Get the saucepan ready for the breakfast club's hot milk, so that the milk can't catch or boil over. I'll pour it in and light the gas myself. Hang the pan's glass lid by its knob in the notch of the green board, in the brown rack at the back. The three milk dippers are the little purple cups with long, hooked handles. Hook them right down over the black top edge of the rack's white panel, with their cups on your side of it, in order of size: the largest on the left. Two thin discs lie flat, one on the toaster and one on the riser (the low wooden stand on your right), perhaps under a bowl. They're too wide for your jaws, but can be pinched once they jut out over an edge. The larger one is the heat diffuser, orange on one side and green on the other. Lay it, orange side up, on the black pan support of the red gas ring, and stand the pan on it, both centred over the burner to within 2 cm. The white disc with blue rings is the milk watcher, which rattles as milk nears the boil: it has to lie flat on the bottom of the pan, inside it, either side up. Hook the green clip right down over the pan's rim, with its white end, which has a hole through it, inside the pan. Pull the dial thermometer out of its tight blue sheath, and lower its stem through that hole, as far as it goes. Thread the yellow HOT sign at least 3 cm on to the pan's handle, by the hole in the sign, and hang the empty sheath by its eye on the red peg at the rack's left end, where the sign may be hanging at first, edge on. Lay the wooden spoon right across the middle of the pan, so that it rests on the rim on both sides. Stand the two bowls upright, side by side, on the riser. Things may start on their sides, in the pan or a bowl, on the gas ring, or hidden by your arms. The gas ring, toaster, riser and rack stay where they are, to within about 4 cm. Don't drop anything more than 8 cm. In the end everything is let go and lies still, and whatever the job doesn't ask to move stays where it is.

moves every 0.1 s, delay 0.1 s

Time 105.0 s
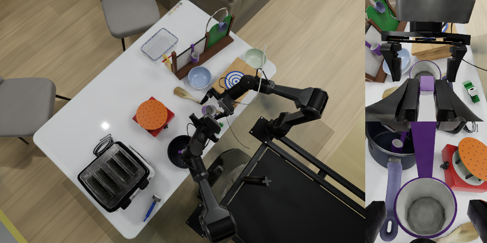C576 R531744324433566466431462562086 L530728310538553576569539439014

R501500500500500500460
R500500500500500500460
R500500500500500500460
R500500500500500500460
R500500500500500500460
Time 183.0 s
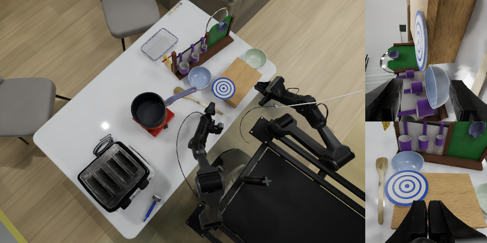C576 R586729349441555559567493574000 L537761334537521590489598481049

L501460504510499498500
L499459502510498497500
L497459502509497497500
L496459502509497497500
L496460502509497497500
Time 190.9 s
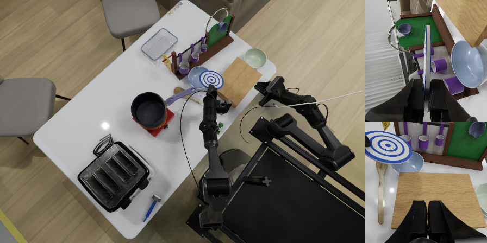C576 R586729349441555559567493574000 L531737351506531595485594471005

L461434496507484497496
L467440496507488499496
L465445494506489500496
L463446493505490500496
L463447492504490499496
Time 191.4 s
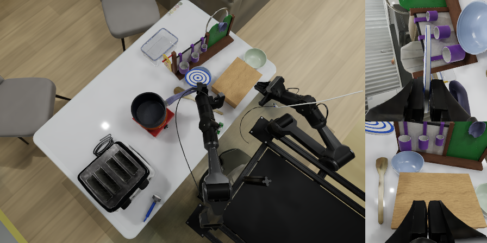C576 R586729349441555559567493574000 L517729349486535593495593464005

L462445491504490499496
L460444490506489500496
L458443489507489502496
L470446493509493503496
L470447492509493503496
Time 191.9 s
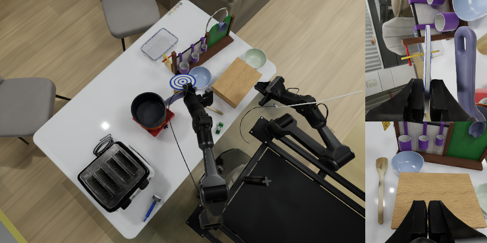C576 R586729349440555559567493574000 L500725343470547583508588453005

L467448490508493502496
L461447487507491502496
L467450490508493503496
L465455489507493504496
L463459488505492503496
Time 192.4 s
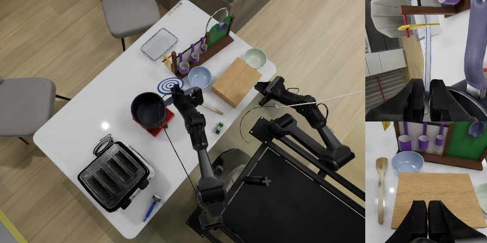C576 R586729349440555559567493574000 L488721337461553575518585450005

L459461485504491503496
L466463489505493504496
L465469488504494503496
L463473486502494502496
L462476485501493502496
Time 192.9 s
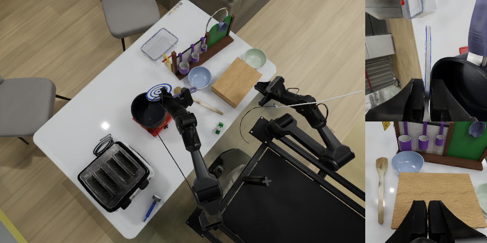C576 R586729349440555559567493574000 L477720331456561566529579446005

L470474490503495504496
L474476492503496505496
L477478494503497504496
L478479495503498504496
L479479495504498504496
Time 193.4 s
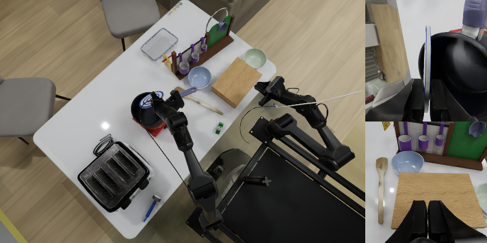C576 R586729349440555559567493574000 L469724325456570556539571441005

L482475498506499506496
L485475500506499506496
L487475502507500505496
L487476501506500505496
L486476501506500504496
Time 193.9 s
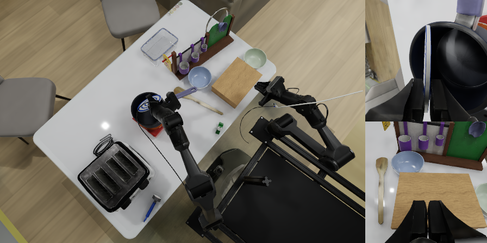C576 R586729349440555559567493574000 L466727323457574552543567439005

L486477501506500504496
L486477501506500504496
L487475502507500506496
L488472503508500507496
L489470504509500508496
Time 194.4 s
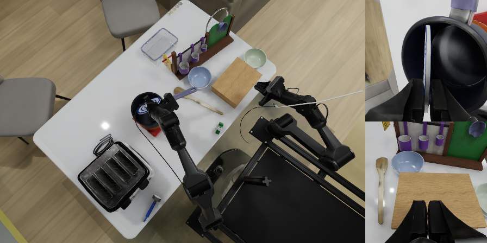C576 R586729349440555559567493574000 L465730322460577549546564438005

L489470504509500508496
L489470504508500508496
L489469504509500508496
L491471504508500507496
L492477502506500506496
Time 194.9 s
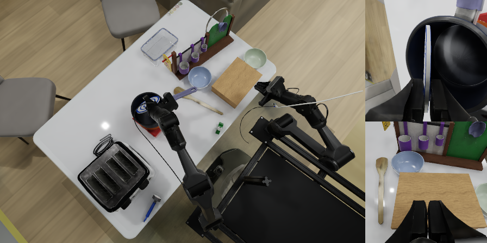C576 R586729349440555559567493574000 L464726323458574552544567441005

L495485501504500504496
L498492500502500502496
L499497500
hold
hold
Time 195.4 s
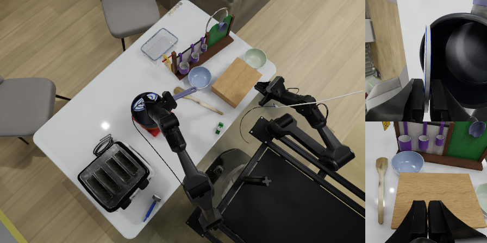C576 R586729349440555559567493574000 L462722323456571555542571443005

hold
L499503499498498503496
L498504498497495505496
L498511498498495504496
L501518500499497502496
L503524502
L503526503
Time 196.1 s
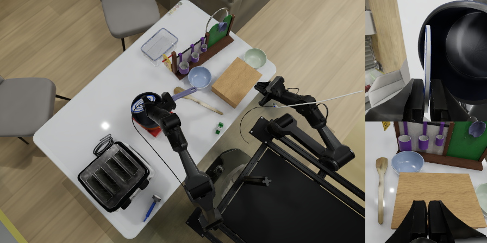C576 R586729349440555559567493574000 L460725321450569551541572443005

L503525503
L503525503
L503525502
L502524501
L502518500
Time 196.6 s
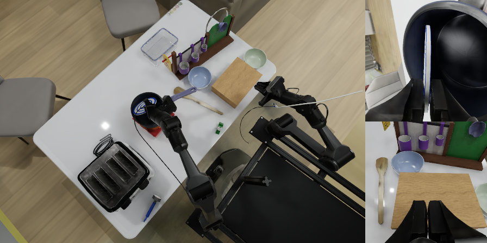C576 R586729349440555559567493574000 L461735322449569551541572444005

L503515500
L503512500
L503511500
L503512501
L503512501
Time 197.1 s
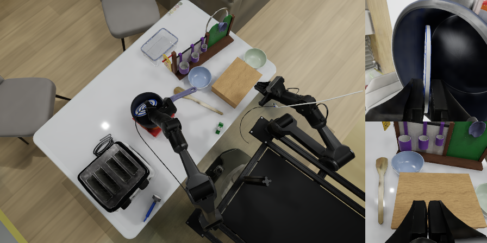C576 R586729349440555559567493574000 L461740322449569552541572444005

L503513501
L503513501
L503511500
L503508500
L503507500
